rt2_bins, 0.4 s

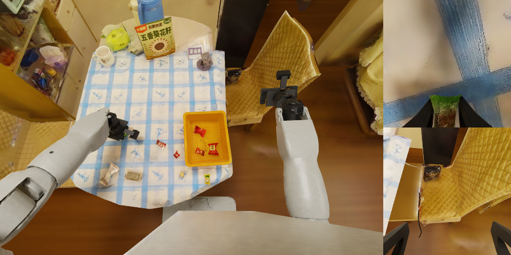R 601 -292 239, 79 -10 -61, -1 -99 15, 89. L 470 406 12, -1 -1 -100, -95 30 1, 26. Base. Head 0 69. Camera 159 58 932, 36 0 -93, 1 -100 0

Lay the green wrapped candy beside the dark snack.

0 128 128 128 128 128 128 2 127 127 131 128 129 127 255 128 128 128 128 128
